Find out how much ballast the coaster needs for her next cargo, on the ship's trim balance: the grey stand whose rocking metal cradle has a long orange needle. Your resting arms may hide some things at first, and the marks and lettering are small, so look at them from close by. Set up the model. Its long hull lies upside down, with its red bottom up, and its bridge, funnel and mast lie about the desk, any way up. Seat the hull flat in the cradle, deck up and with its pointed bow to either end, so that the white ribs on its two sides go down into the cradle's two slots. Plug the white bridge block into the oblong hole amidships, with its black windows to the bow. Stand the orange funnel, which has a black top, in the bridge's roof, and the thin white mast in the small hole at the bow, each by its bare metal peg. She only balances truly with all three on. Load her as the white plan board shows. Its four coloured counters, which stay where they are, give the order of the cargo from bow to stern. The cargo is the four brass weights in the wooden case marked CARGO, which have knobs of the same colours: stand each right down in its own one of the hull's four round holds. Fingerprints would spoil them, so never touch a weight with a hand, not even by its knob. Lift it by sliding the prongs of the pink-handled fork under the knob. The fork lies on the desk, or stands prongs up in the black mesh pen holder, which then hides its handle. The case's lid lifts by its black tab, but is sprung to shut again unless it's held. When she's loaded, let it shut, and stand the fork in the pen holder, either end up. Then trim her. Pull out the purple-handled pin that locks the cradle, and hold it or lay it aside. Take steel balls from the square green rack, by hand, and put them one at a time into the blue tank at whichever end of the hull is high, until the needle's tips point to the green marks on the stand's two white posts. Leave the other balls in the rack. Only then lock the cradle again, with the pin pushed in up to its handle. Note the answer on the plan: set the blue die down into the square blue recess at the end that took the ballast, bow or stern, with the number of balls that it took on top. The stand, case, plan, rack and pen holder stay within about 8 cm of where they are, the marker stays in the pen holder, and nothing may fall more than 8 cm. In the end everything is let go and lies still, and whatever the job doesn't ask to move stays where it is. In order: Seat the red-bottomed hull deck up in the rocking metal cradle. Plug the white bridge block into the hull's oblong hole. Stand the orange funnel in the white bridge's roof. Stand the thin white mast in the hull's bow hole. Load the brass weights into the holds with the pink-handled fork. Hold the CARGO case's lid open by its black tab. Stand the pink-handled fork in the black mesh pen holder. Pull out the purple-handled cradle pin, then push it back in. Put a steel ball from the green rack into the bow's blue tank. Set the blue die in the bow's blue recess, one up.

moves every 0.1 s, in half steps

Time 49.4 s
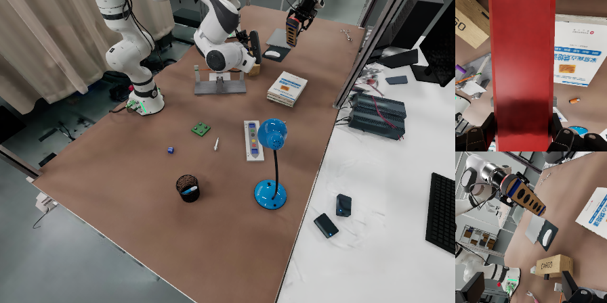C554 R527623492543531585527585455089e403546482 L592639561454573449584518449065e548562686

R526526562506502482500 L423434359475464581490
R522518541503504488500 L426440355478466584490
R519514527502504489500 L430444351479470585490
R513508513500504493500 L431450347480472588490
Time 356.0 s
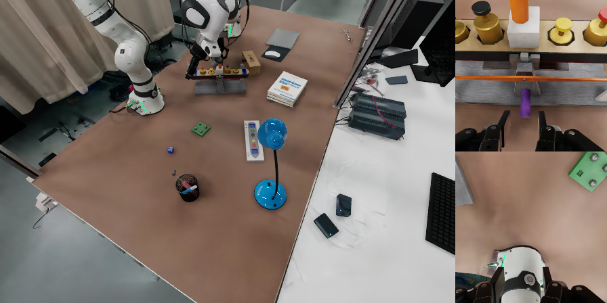C554 R448653482449586501496499400049e375545487 L486687560503580440400499495036e527563672

R504518325507502520500 L502496508
R503528327507502520500 L501498505
R503536327506502522500 L502496504
R502550329507502520500 L502496504
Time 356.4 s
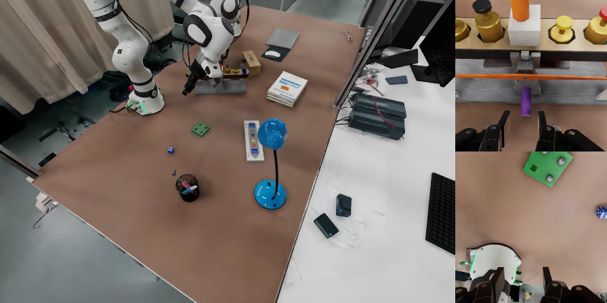C554 R446657453441581504492499400049e388544484 L486688561503580441400499495036e527563672

R502560329505500519500 L502496504
R502578333506500517500 L501496503
R501590335505500515500 L501496503
R496604346505500515500 L501494503
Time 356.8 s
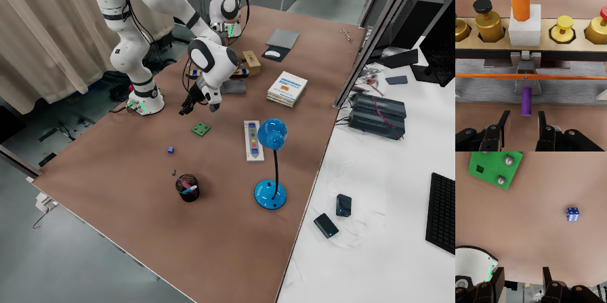C554 R444667429435576506489499401049e406548478 L486688561503581441400499495036e527563672

R493612356504498512500 L501494503
R489614377506498510500 L501494503
R488612395505498508500 L501494503
R489600417504496505500 L501494503
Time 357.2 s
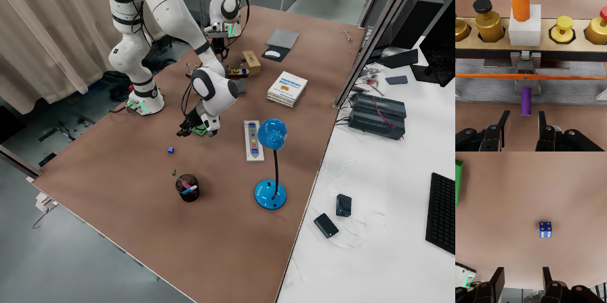C554 R440684412430571508488499401049e423556471 L486687561502581441400499494036e527563672

R491590434503496502500 L501496503
R496572451 L501498503
R498556464
R502540473504498498500
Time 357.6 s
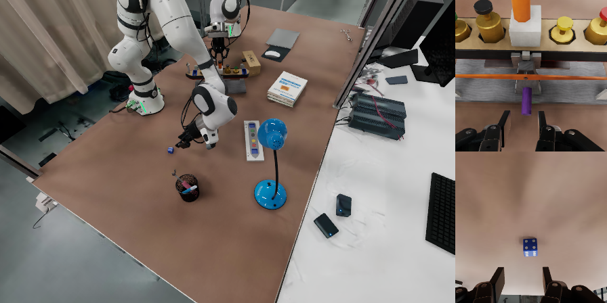C554 R438694406428569507488498401049e431562467 L486687561502581441400499495036e527562672

R503530479505498496500
R506518482505498496500
R508512486506498494500
R509508489506498494500
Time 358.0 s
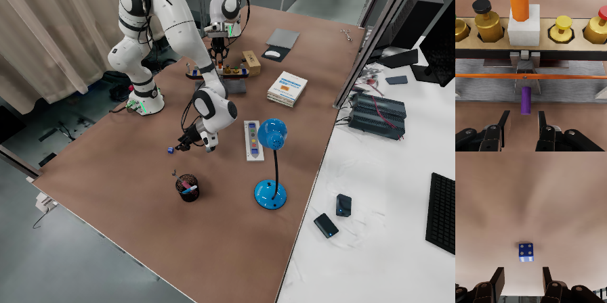C554 R437696405427568507488498401049e433564465 L486687561502581442400499495036e527562672

R510506492506498494500
R509506493506498494500
R508506495506498494500
R508506495506498494500
R508506495506498494500
R508506495506498494500
R508506495506498494500
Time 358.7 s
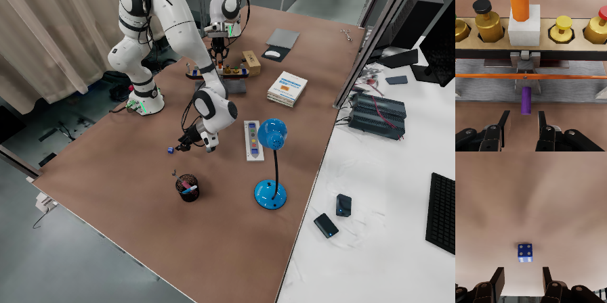C554 R438696404428569507489498401049e433564465 L486687561502581442400499495036e527562672

R508506495504500493500
R505506499503502495500
R503506502
R504504505
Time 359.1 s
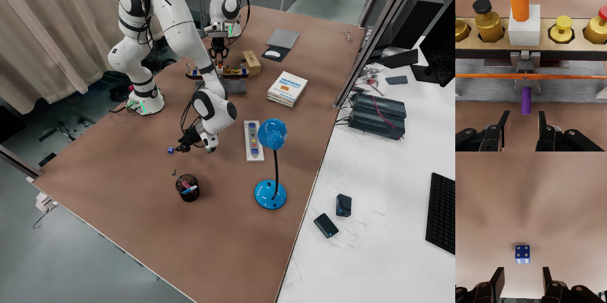C554 R438697403429570507490499401049e433565465 L486687561502581442400499495036e527562672

R506504506
R506504506
R491516507
R478528510
R460542513
R446550517
R446546517
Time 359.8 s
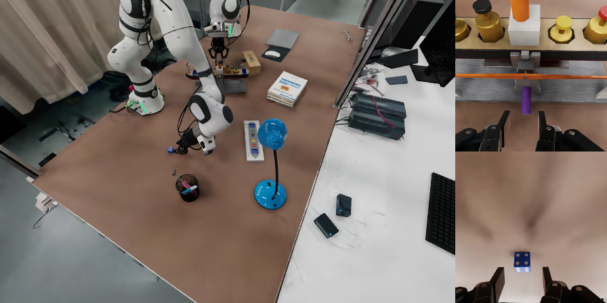C554 R433702404429570508489500401049e434566463 L486687561502581442400499495036e527562672

R450538514
R458530512
R463526508
R468522507
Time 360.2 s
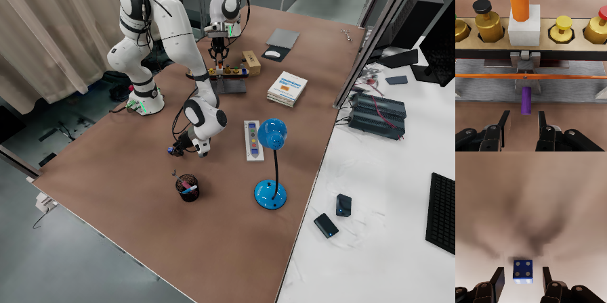C554 R428708405429570509488501401049e434567462 L486687561502581442400499495036e527562672

R469520505
R476512505
R482504503
R486500501
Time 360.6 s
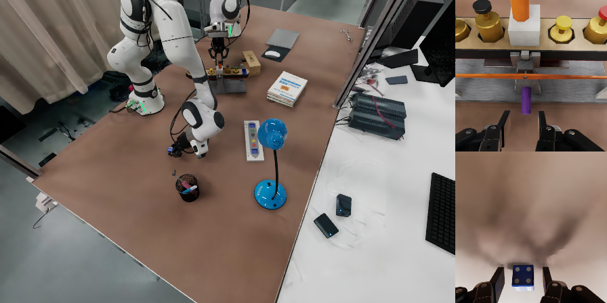C554 R426710406430570510488501401049e435567462 L486687561502581442400499495036e527562672

R488498500
R488498500
R488498500
R488498500
R490496501
R495496501
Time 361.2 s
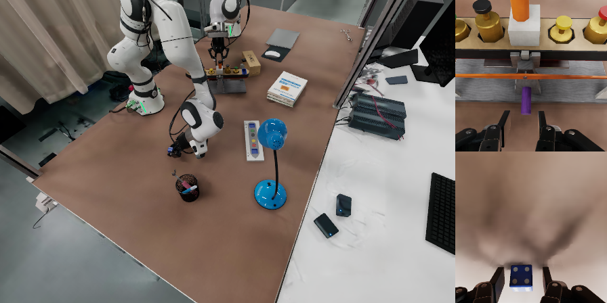C554 R425710406429570509489501401049e435567462 L486687561502581442400499495036e527562672

R498494503
R501494503
R501494503
R501494503
R501494503
R501494503
R501494503
R501494503
R501494503
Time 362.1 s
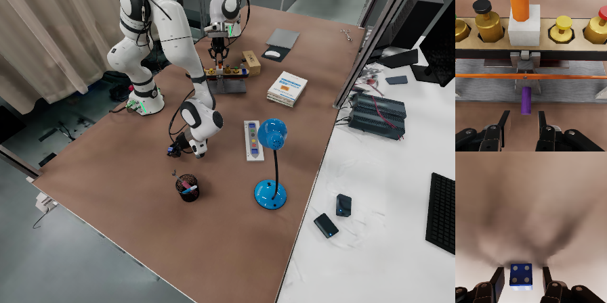C554 R424710406429570508489501401049e434567462 L486687561502581442400499495036e527562672

R501496503
hold
hold
R502500501500498500460
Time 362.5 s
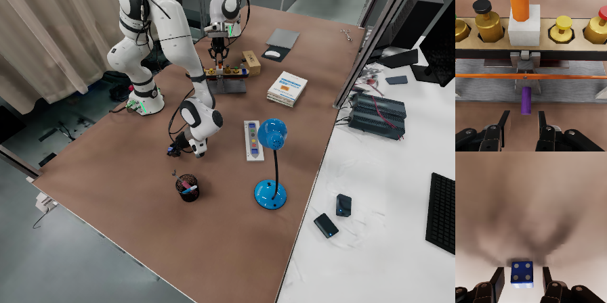C554 R424709406429570508489500401047e434566462 L486687561502581442400499495036e527562672

R502500501500498500460
R502500501500498500460
R502500501500500500465
R502500501500500500474
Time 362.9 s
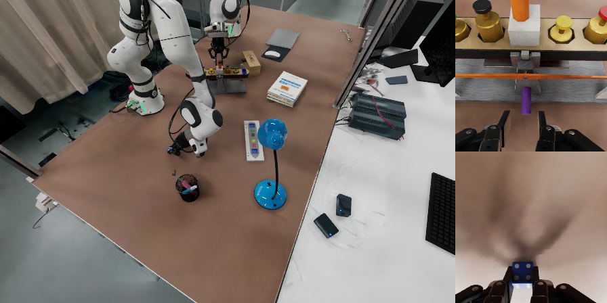C554 R425709406429570508489500401024e433566462 L486687561502581442400499495036e527562672

R500500500500500500476
R500500500500500500476
R500500500500500500476
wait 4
R501480498
R501460498
R500440500
R498424503
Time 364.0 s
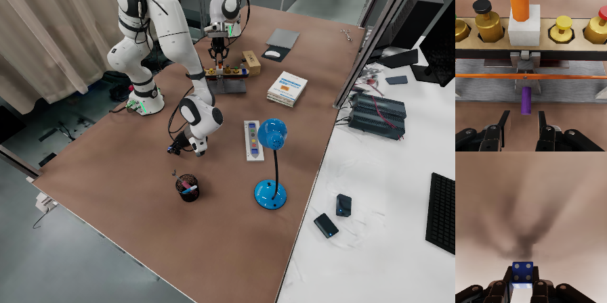C554 R425706405430571506490499401024e431564463 L486687561502581442400499495036e527562672

R496430507
R495440509
R494460510
R492476509504500505490
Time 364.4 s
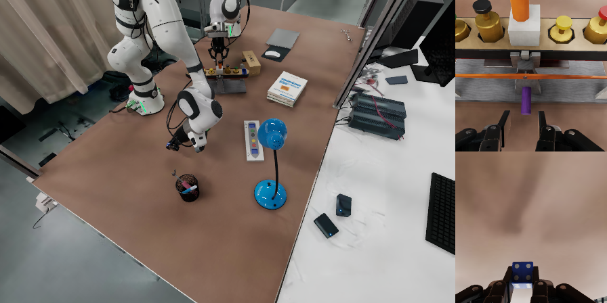C554 R426699405431572506490499401024e427560465 L486687561502581442400499495036e527562672

R490486508504500505490
R491490507504500505490
R492490505504500505490
R493490503504500505490
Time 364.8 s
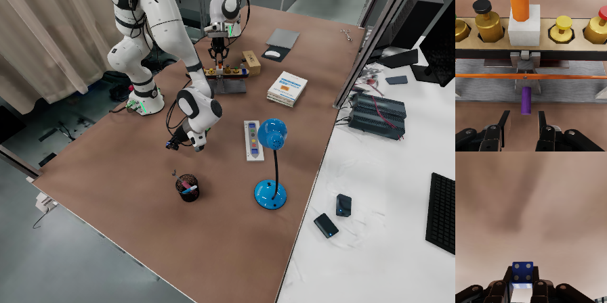C554 R425698405431572507490499401024e426559466 L486687561502581442400499495036e527562672

R495490504504500505490
R495490504504500505490
R495490504504500505490
R495490504504500505490
R495490504504500505490
R497490501
R498492499
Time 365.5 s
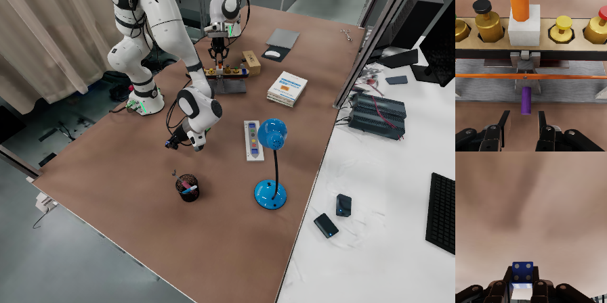C554 R424698406430571507489500401024e426559466 L486687561502581442400499495036e527562672

R502494497
R503496495
R503496495
R503496495
R503496495
R503496495
R503496495
R503498495
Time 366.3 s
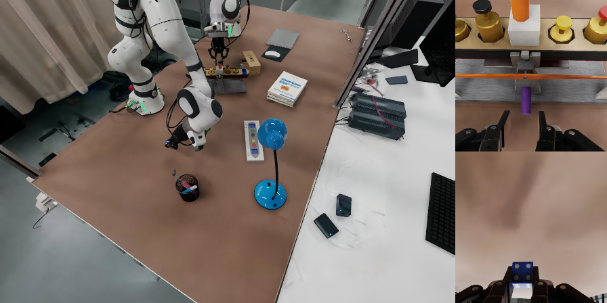C554 R424697406430571508489500401024e426559466 L486687561502581442400499495036e527562672

R502500497
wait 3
R516490505491506499490
R532478510482510499490
R554466518464520495490
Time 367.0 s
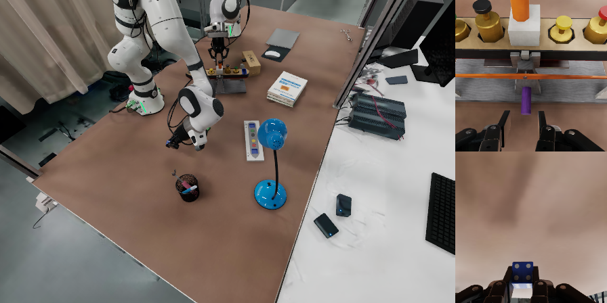C554 R427696406430571506488497401024e426558467 L486687561502581442400499495036e527562672

R571456526450530491490
R575458531440536487490
R570462530437538485490
R561472530435540484490
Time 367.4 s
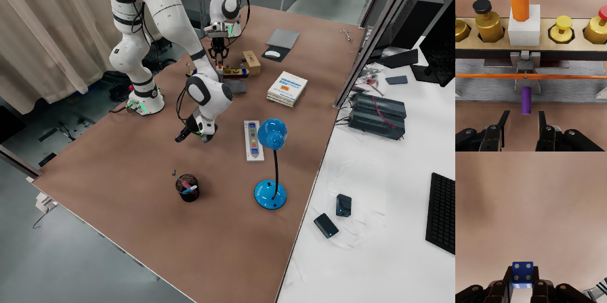C554 R438690409433575498474475407024e423556472 L486687561502581442400499495036e527562672

R555480528436542483490
R552490526438542479490
R551496524437542477490
R552502522437540472490
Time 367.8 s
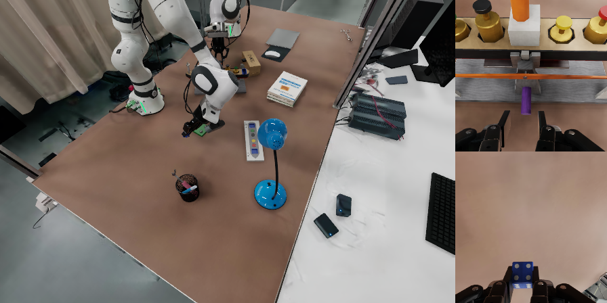C554 R448686413438577486453448429024e420553476 L486687561502581442400499495036e527562672

R552506522439540470490
R554510523441540470490
R554512523442540468490
R555514521443540466490
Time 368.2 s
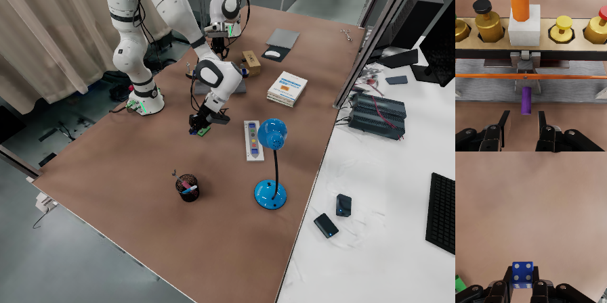C554 R456686415443578476437439453024e419552479 L486687561502581442400499495036e527562672

R555516521444540464490
R555518521447540464490
R554520523448538462490
R555524521449538460490
